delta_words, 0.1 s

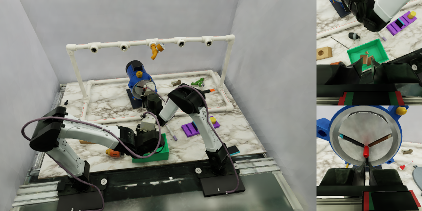R -79 786 887, -33 1 94, 94 -2 33, 6. L -43 750 546, 21 50 84, 97 -1 -24, 26. Camera 886, 0 70 72, 100 0 0

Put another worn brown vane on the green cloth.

R left 2 down 2 away 5 tipaway 0 close 6 L right 0 tipaway 0 open 1
